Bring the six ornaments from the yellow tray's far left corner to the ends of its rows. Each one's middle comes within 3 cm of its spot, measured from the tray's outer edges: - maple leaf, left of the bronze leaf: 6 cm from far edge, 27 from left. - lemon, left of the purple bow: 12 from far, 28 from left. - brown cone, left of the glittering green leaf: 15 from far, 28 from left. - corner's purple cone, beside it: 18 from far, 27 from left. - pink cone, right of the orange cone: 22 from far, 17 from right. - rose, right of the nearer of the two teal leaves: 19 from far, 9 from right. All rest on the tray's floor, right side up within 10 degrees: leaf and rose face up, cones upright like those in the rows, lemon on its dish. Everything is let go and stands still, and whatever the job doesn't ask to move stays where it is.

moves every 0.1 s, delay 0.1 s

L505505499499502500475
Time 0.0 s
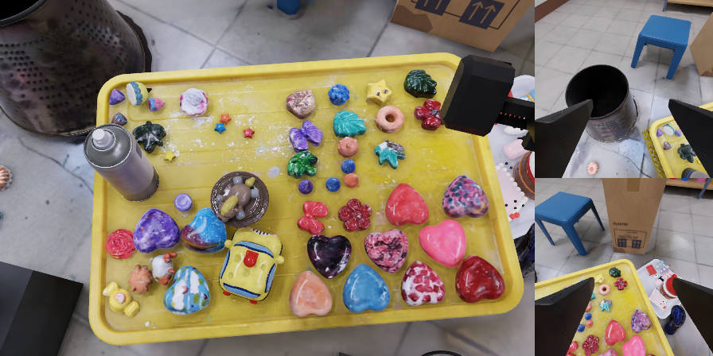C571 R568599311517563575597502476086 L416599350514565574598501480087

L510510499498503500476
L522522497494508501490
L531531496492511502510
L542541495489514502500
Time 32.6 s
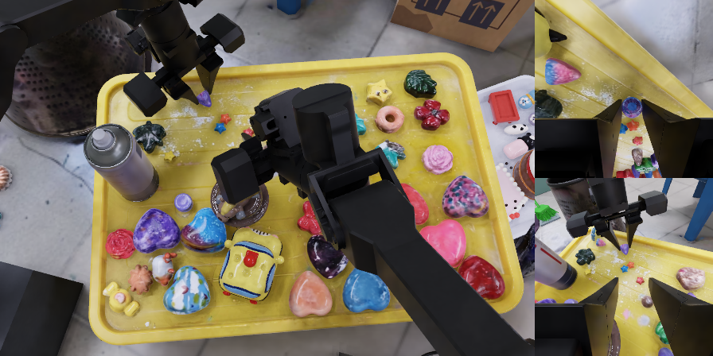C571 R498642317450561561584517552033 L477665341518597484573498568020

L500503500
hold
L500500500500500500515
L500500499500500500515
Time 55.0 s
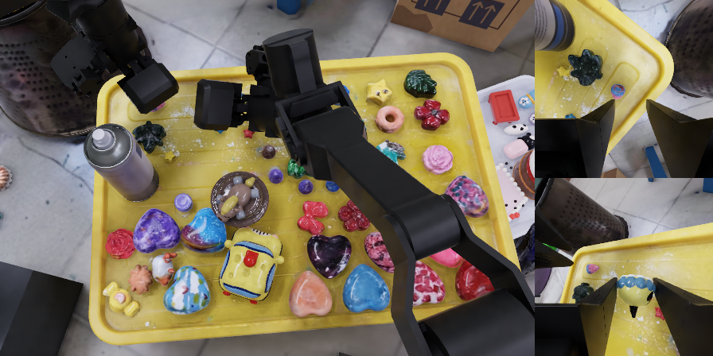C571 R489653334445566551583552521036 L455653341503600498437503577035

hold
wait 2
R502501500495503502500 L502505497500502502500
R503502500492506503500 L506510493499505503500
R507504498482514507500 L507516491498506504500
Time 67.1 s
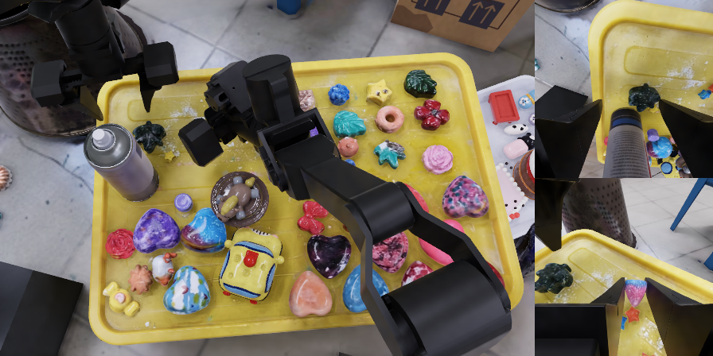C571 R482658338442554561575507566019 L450653328504597474598502521064

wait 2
R503497499496503502500
R507495496492506504500
R518490491483514510500 L504503498500501500500
R527490486476520514500 L507506496500503500500
R536488483469529519500 L514508493500506500500
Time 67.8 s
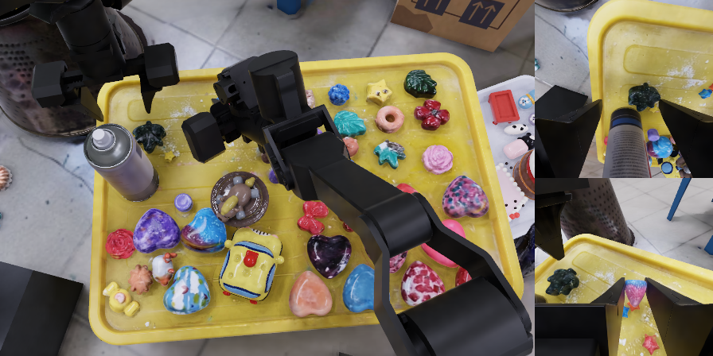C571 R488654335446560559583528548019 L451654327503597474598502520064

R540489480465534521500 L520508493500507500500
R544493478464539522500 L515513494500506500500
R545496478465540522500 L508518495500503500500
R545502479467542521500 L503518497
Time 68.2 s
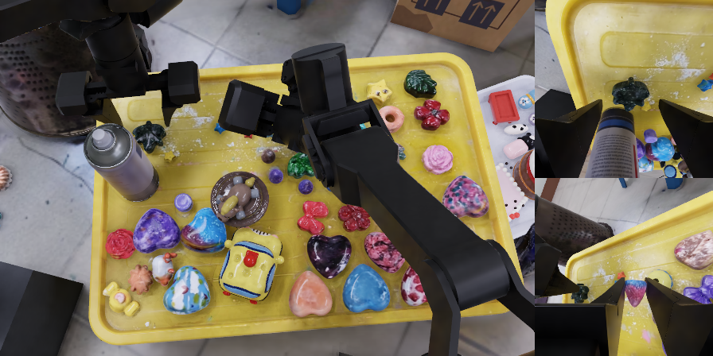C571 R504650327457573554578560482019 L457659325501597474599502512064

R545506479468543520500 L501515498
R544509479470544519500 L500511499500501500500
R544509479472545518500 L500509499
R543509480474547518500 L501506499
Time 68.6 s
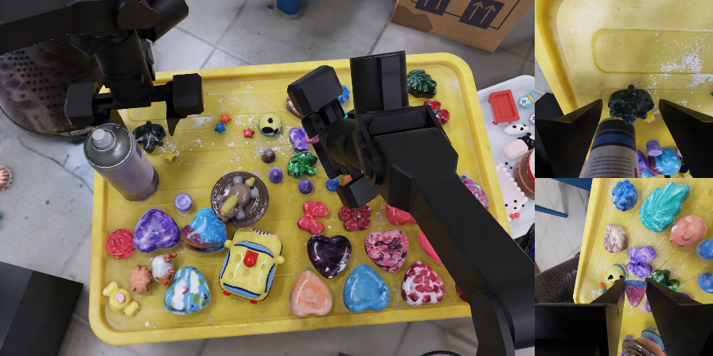C571 R522653319468583545530554421019 L457664324501597474599502511064

R541508481475548518500 L500504499
R539510482477548517500 L500502500
R537511482479548517500
R531513486483541514500 L500500500500500500476
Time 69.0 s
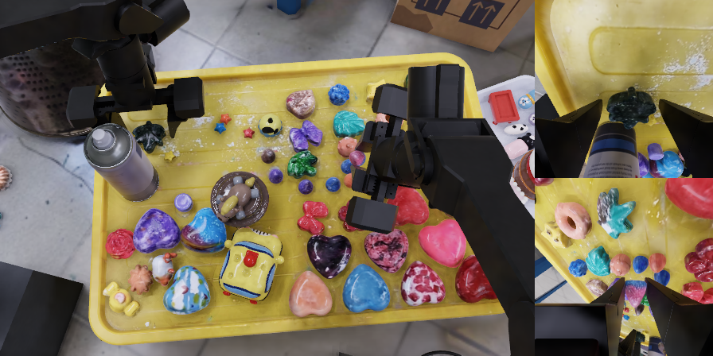C571 R538656311476590536460525412019 L457665324501597474599502511064

R524515489486533511500 L500500500500500500476
R514515493492520506500 L500500500500500500489
R509515495495513504500 L500500500500500500494
R504512498498506502500 L500500500500500500494
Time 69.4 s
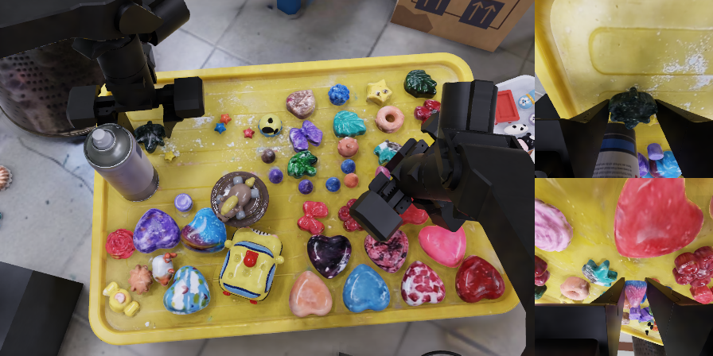C571 R545662308478592532431509428019 L457665324501597474599502511046

R502509499499503501500 L500500500500500500494
R501506500 L500497501500500500504
R500505499 L500493501
R500502500 L500487502
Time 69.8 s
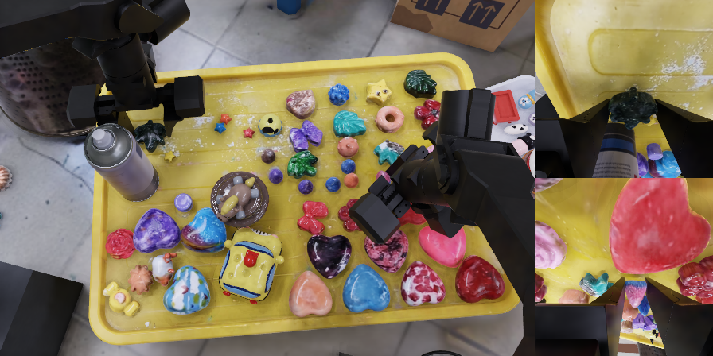C571 R546665307478592532429508430019 L457664324501597474599501511046

L500482502
R500500501500500500514 L500484503
R500500500500500500514 L500488502500499500500
R500500500500500500509 L500494500
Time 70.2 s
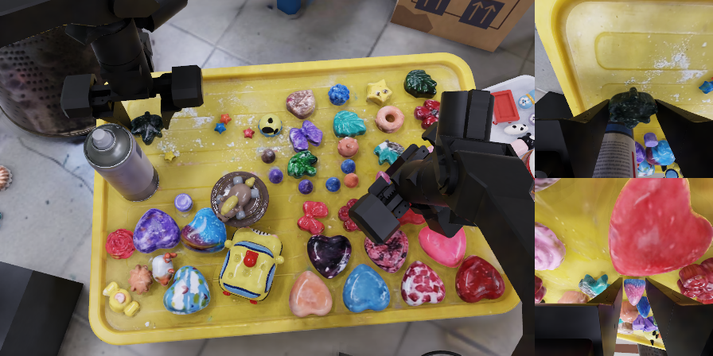C571 R546665307478592532429507430035 L457658325502597474599501511046

hold
hold
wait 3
R501496499 L502501501501506499500
R501492497 L505500503503511498500
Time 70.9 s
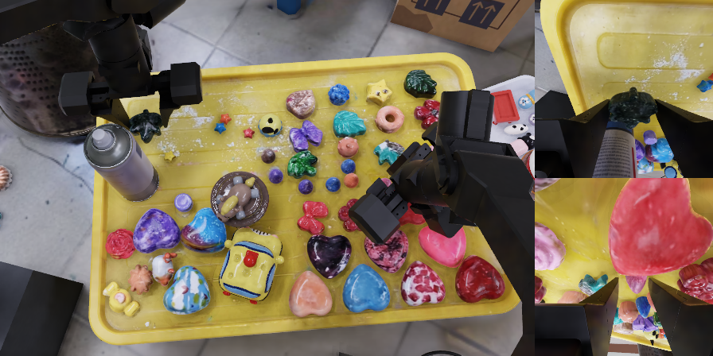C571 R546665307478592531429507430032 L457658325501597474599501511046

R502480497501500499500 L512501504505526495500
R504471495501500498500 L517502506506538494500
R510461492505494488540 L523501508508550492500
R515455491508488479540 L525500509509556492500
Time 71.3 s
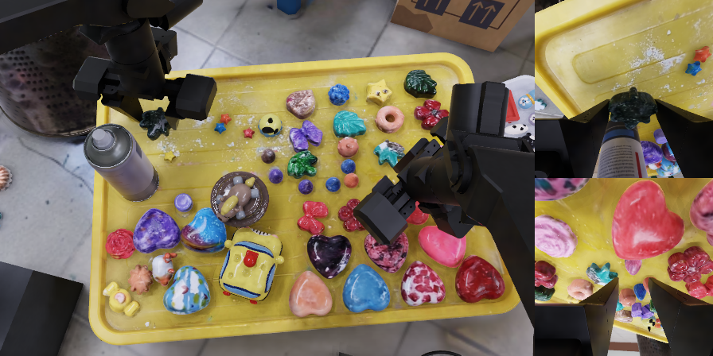C571 R548654305482593533431512429047 L463658327499598481593494463046

R517457491509485476540 L526499510509558494500
R516461492508485476518 L527499510509559495500
R511473494505490483506 L527498510509558496500
R507481497503494490500 L527498510509558498500
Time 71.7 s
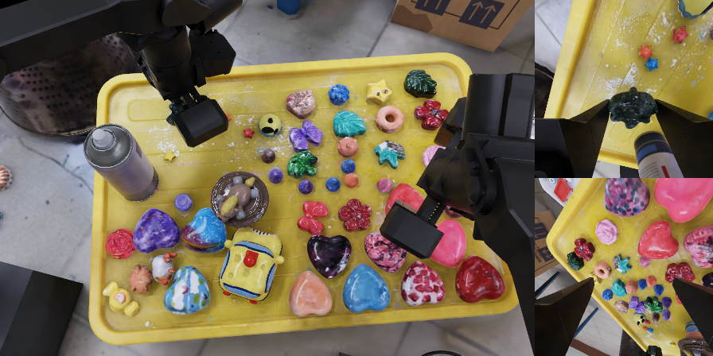C571 R554639302504591541455539419087 L474658332498600495535496406046

R503492499501498497500 L528498510509559500500
R501497500 L527499510509559501500
L527499510509559502500
L528498510510558503500
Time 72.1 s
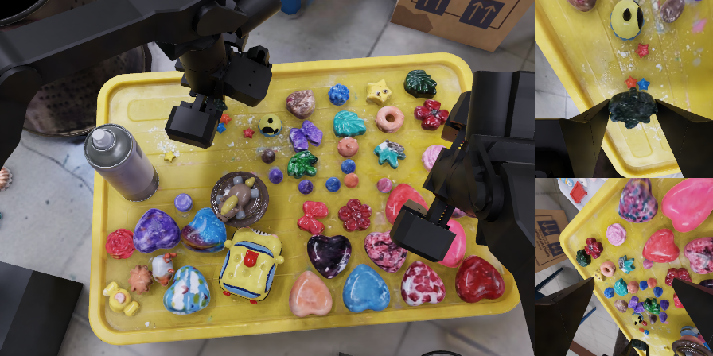C571 R554637302505591542458540419086 L486658336500600507454506411046

L528499510511558506500
L528500510511558507500
L525505509510550508500
L522510508509543508500
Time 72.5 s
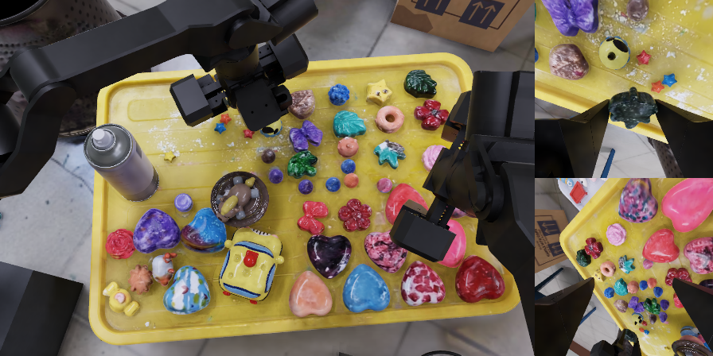C571 R554637302505591542458540419086 L497658340503598519404509472046

L515514505506528505500
L509516503503517503500
L504514501501508502500
L502511501501504501500
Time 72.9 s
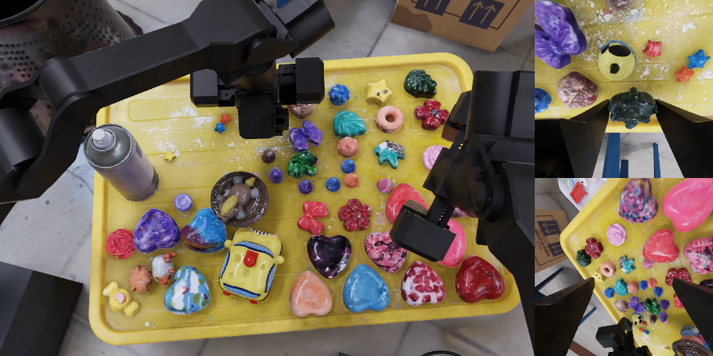C571 R554637302505591542458540419086 L501664341504597524400504500046

L500506500
L499505500
hold
hold
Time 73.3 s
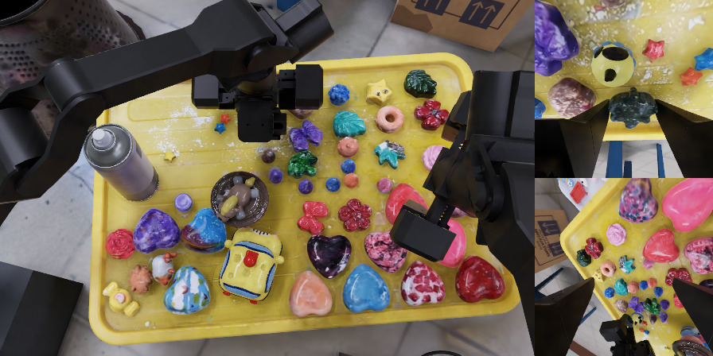C571 R554637302505591542458540419086 L501666341504597524400504501046

L500501500499500500514
L501500499499500500512
L500500500500500500508
hold
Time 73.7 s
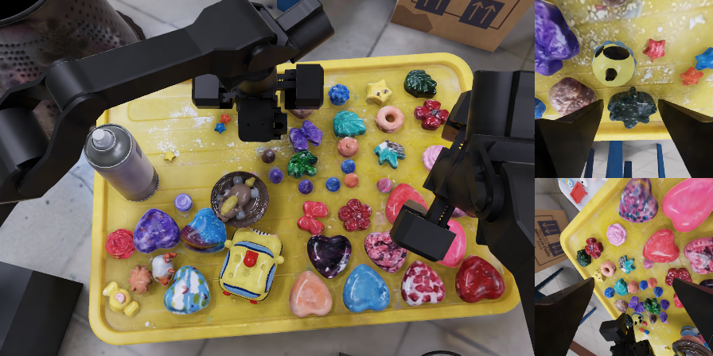C571 R554637302505591542458540419086 L501666341504597524400504501054

hold
hold
hold
hold
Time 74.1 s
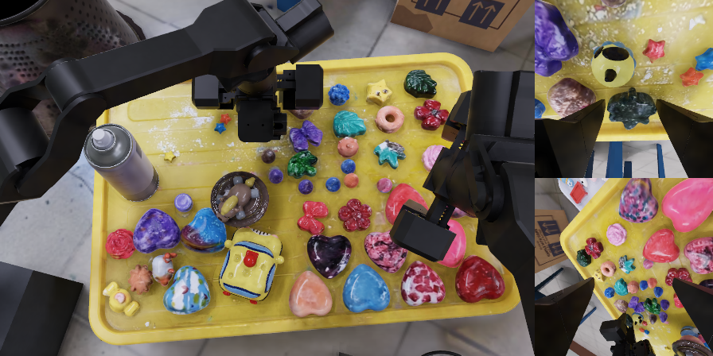C571 R554637302505591542458540419086 L501666341504597524400504501058

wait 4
L500496499
L499493499
L497482498500499499500
L495473499
L485471503498493496500
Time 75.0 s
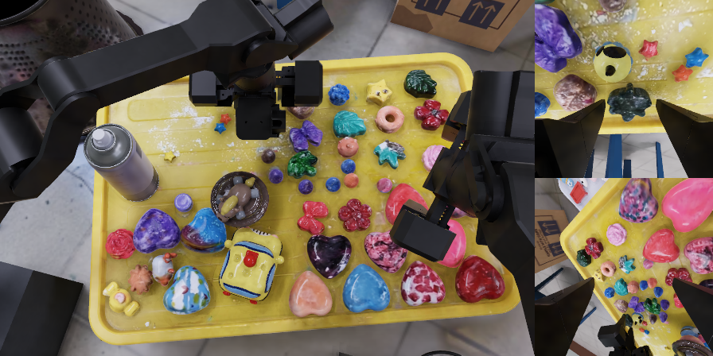C571 R554637302505591542458540419086 L500660341505597524400505500058

L476472507497488494500
L462477513495480490528
L453479518494475488528
L455481517494475488515
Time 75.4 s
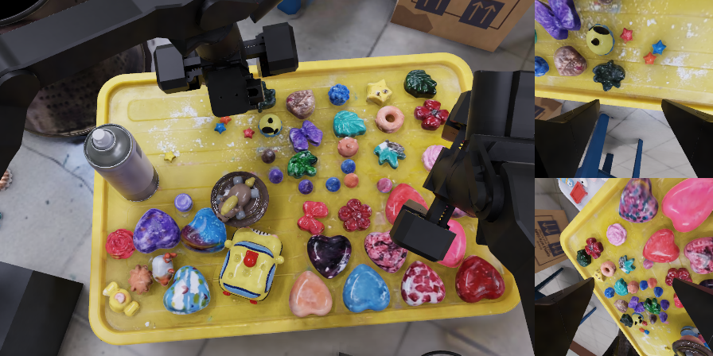C571 R554637302505591542458540419086 L487649346511597520404516475089

L461482515495478490500
L476486508497486493500
L485491505499492496500
L494495502500497498500
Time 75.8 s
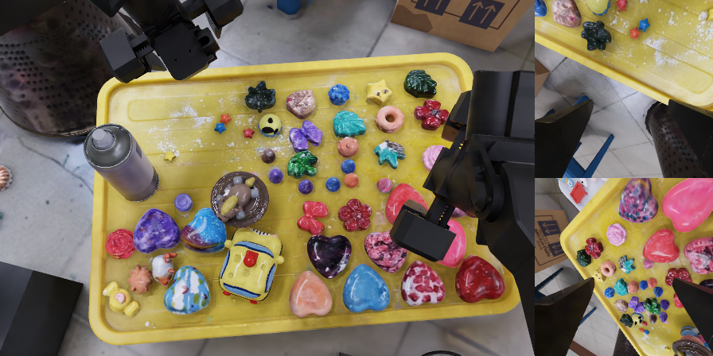C571 R554637302505591542457540419086 L475643350516597520415524453086

L498498501
hold
hold
hold
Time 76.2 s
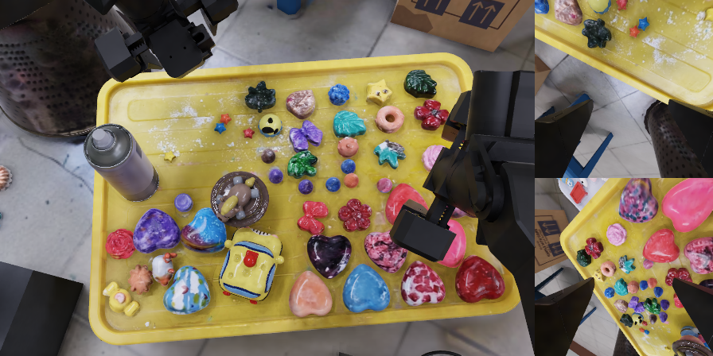C571 R554637302505591542457540419086 L475643350517597520415524453086

hold
hold
hold
hold
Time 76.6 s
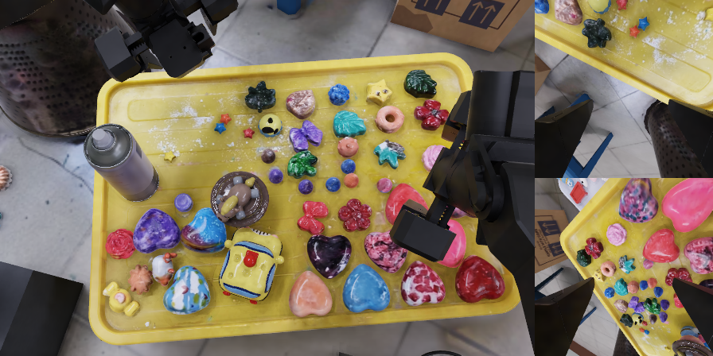C571 R554637302505591542457540419086 L475643350517597520415524453086

hold
hold
hold
hold
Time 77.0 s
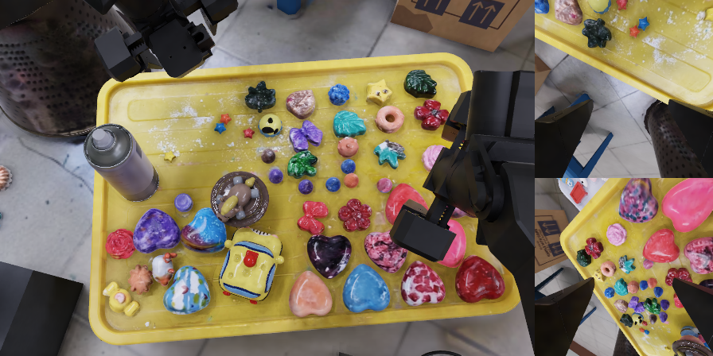C571 R554637302505591542457540419086 L475643350517597520415524453086

hold
hold
hold
hold
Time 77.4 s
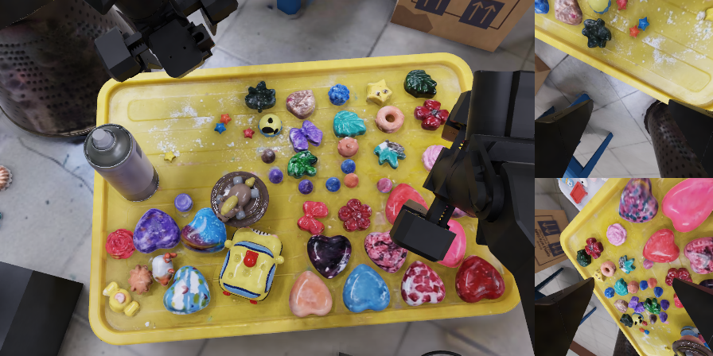C571 R554637302505591542457540419086 L475643350517597520415524453086

done
